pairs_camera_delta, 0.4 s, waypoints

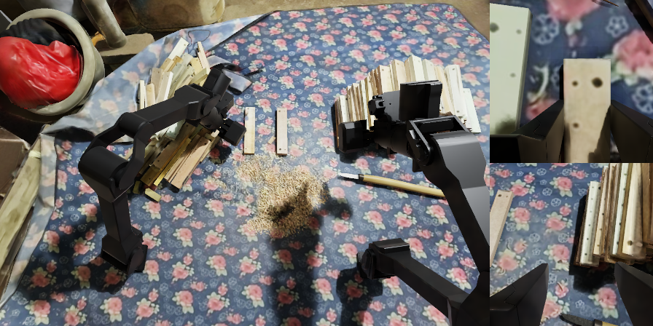R 285 -82 655, -7 -27 96, 99 -13 4, 45. L -74 -110 875, 19 12 97, 82 52 -23, 26. Camera 781, -1 -38 -93

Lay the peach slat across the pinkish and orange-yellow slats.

R: position x=+0 y=+0 z=+0 rotation rx=+0.0 ry=+0.0 rz=+0.1 grip=+1 | L: position x=+10 y=+4 z=-12 rotation rx=+3.2 ry=+2.1 rz=-1.2 grip=-26
